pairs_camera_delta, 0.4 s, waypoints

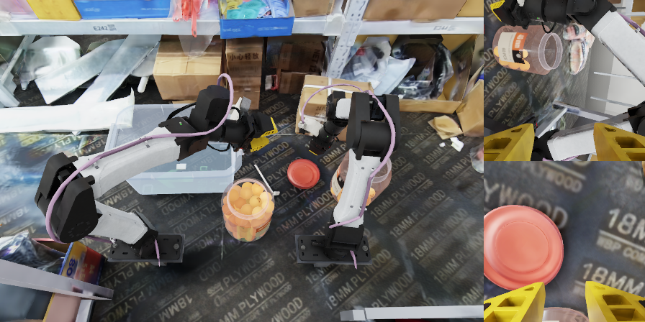R 277 -54 1058, -16 40 90, 52 -74 42, 29. L 69 -66 733, 89 4 45, 40 -53 -75, 43. Camera 1011, 0 -50 -86

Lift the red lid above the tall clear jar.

R: position x=-1 y=+7 z=+7 rotation rx=-0.7 ry=+0.5 rz=-0.6 grip=+1 | L: position x=+0 y=+0 z=+0 grip=-1
